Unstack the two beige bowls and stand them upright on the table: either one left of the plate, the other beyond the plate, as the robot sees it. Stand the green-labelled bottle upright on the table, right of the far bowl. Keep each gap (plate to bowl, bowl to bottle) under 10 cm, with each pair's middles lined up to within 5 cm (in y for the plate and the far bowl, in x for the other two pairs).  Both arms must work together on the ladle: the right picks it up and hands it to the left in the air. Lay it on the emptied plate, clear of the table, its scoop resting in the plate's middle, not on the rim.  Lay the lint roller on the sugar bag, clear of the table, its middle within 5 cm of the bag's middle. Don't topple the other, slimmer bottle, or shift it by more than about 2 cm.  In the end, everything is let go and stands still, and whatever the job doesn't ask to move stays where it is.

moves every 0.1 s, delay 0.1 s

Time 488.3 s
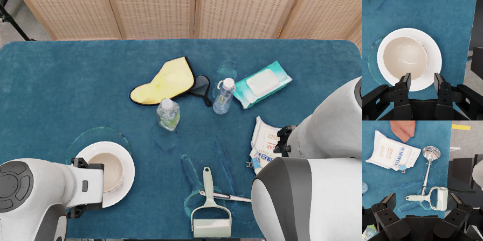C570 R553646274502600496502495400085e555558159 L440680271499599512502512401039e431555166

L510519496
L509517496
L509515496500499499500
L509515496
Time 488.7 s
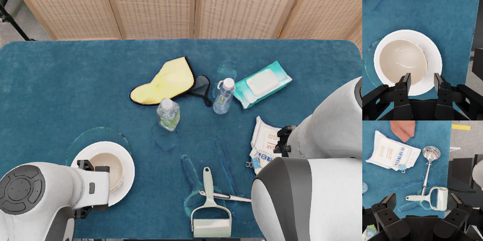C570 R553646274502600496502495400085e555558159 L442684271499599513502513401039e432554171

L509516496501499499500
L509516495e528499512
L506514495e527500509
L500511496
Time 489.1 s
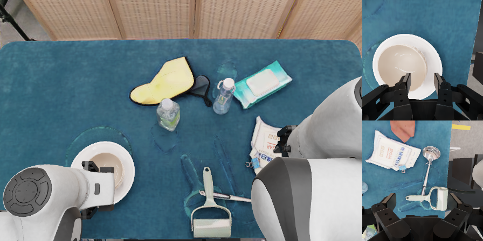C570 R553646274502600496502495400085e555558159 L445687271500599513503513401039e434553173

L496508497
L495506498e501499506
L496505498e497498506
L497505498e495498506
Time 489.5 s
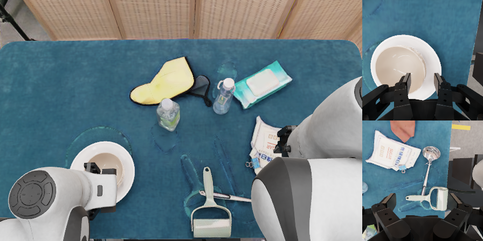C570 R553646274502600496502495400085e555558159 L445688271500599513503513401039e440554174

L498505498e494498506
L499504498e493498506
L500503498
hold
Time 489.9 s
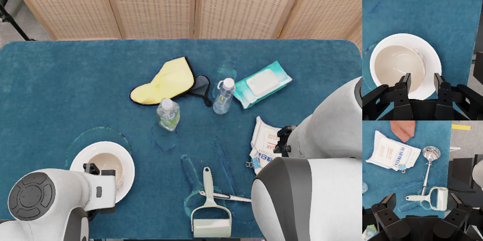C570 R553646274502600496502495400085e555558159 L444689270500599514503514401039e441554174

Le493499503
Le493499503
Le493499503
Le493499503
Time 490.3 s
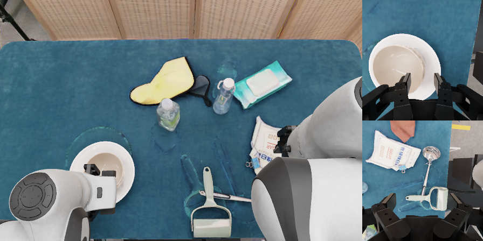C570 R553646274502600496502495400085e555558159 L444689270500599513502513401039e441553175

L499509502
L499519503
L499523502
L500524501
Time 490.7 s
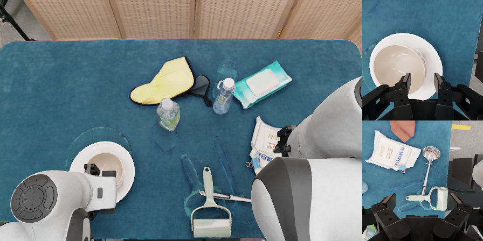C570 R553646274502600496502495400085e555558159 L444691271499599515503515401039e441553177

L501522501
L502519502
L502512503
L503507503
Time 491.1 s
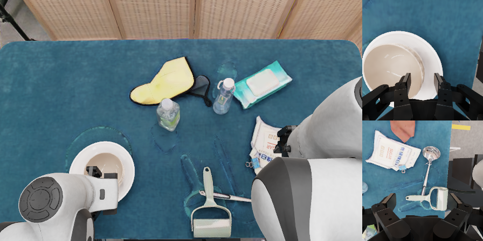C570 R553646274502600496502495400085e555558159 L444697270499599514503514401039e440552187

L503503504
L503500505
L503499505
L502499505
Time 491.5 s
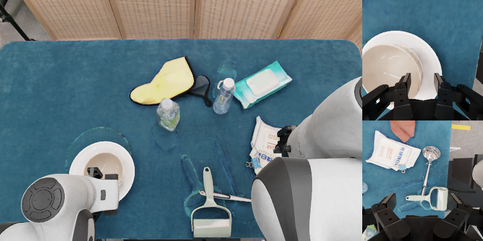C570 R553646274502600496502495400085e555558159 L444698270499599514503514401039e440552190

L502499504500501500461
L501500503499501500461
L501501501499501500464
L500501500499500500474
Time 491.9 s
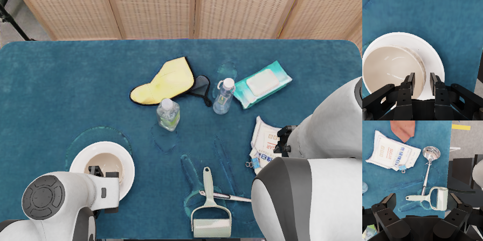C570 R553646274502600496502495400085e555558159 L444698272500599514503514401021e440552190

L500501499499500500483
L500500499499500500493
hold
hold
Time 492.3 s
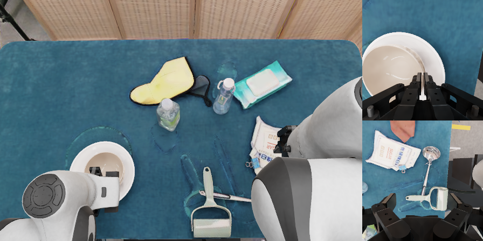C570 R553646274502600496502495400085e555558159 L444698272500599514502514401004e440552191

hold
hold
hold
hold
hold
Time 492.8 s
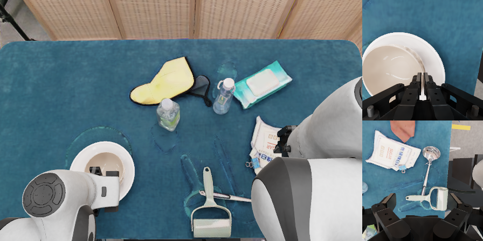C570 R553646274502600496502495400085e555558159 L444698272500599513502513401004e440552191

L500487498
L500475498
L499455499
L498437501503500501496
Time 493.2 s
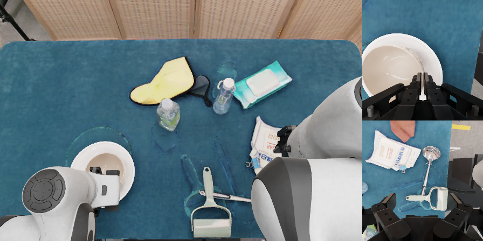C570 R553646274502600496502495400085e555558159 L445696271500599510502510401004e440552187

L498446502505500501496
L498461501506500501496
L498479497505500501496
L499492495
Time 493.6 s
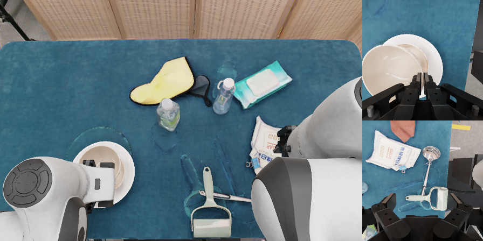C570 R553646274502600496502495400085e555558159 L444683273499599512502512401004e443555170

L499498495
L499500495
L500499496
L500498499
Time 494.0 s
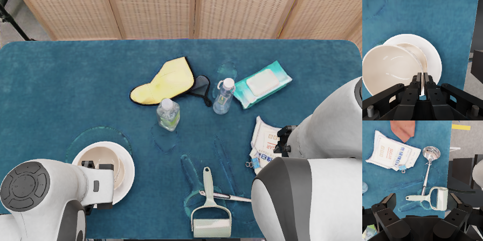C570 R553646274502600496502495400085e555558159 L444682271499599512502512401004e443556167

L500498501
L500498502
L500499502
hold
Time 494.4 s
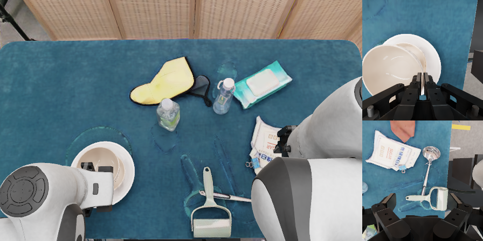C570 R553646274502600496502495400085e555558159 L444682271499599513502513401004e442556165

hold
hold
hold
hold
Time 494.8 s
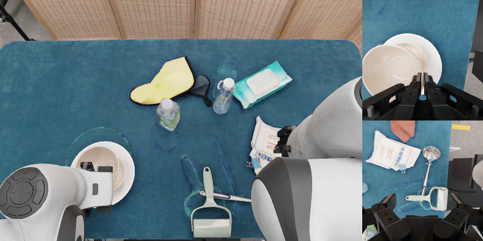C570 R553646274502600496502495400085e555558159 L444681271499599514502514401004e442556165

hold
L487502500
L473502500
L459502499
L449502499
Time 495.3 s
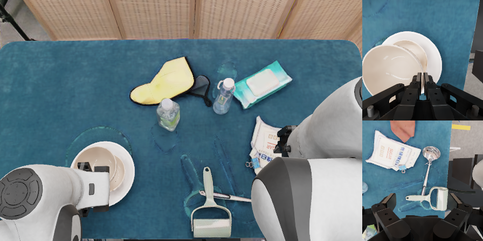C570 R553646274502600496502495400085e555558159 L441682271500599514504514401004e442556165

L445501499
L457500500
L458500500500503501496
L456500500499503501496
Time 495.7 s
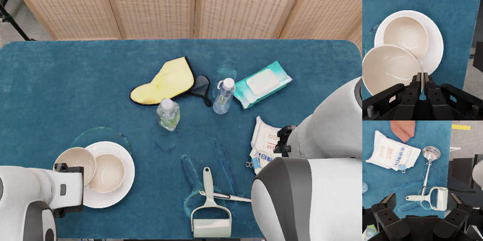C570 R553646274502600496502495400085e555558159 L428682271500599514505514401004e443556167

L450500500499503501496
L457501500
L457502500
L455502501499503501496
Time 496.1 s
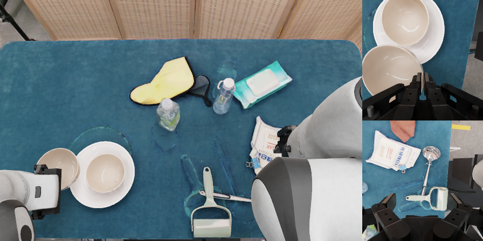C570 R553646274502600496502495400085e555558159 L416682270500599515505515401004e443555169

L450501502499503501496
L457501504
L457507505
L456513505498503500496
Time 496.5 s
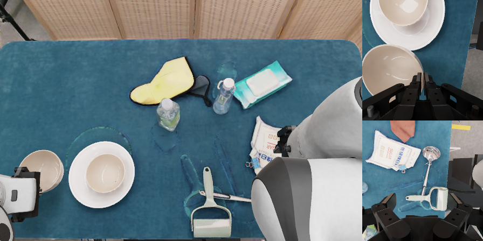C570 R553646274502600496502496400085e555558159 L404683269499599515504515401004e442554173

L452519504498503500496
L460517504497502500496
L468527504497502500496
L475536505497503500496
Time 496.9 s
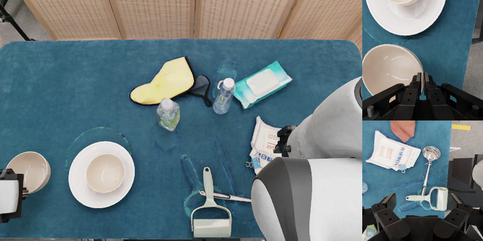C570 R553646274502600496502496400085e555558159 L394687269499599515505516401004e437552182

L479538505498503500496
L484538505498503499496
L489535507498502499496
L493530508
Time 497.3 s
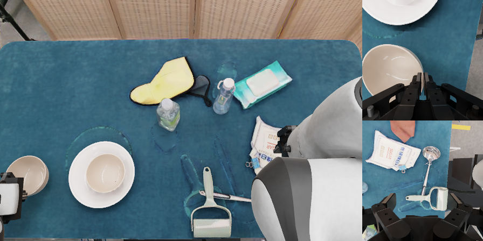C570 R553646274502600496502496400085e555558159 L390696268498599515504515401004e429551194

L495526509
L495518508
L495512508
L494506507
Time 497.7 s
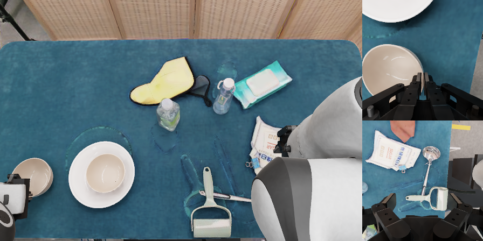C570 R553646274502600496502496400085e555558159 L390703268499599513504514401004e425552203

L494503507
L494501507
L495501507
L496502506500502499532
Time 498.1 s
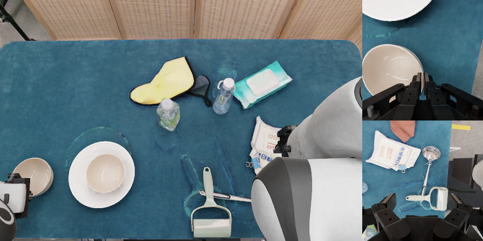C570 R553646274502600496502496400085e555558159 L389703269499599514503514401004e424552205

L498502503500501499532
L500502501499501499529
L501502500499500499520
L501501499499500499511
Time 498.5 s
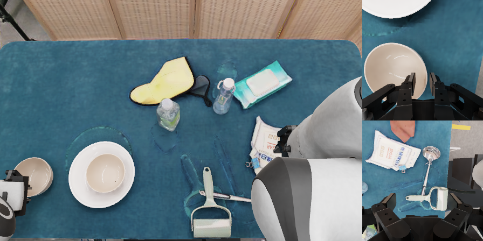C570 R553646274502600496502496400085e555558159 L388704270499599514502514401029e423553207

L502500499
L502499499
L502499499
L501499499
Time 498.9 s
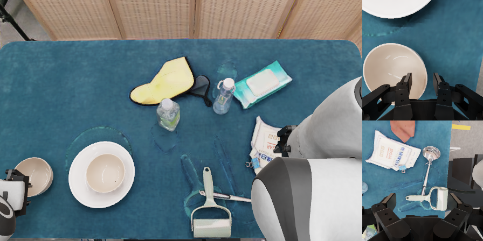C570 R553646274502600496502496400085e555558159 L388704270499599513502513401036e423553207

hold
hold
hold
hold
L500486500
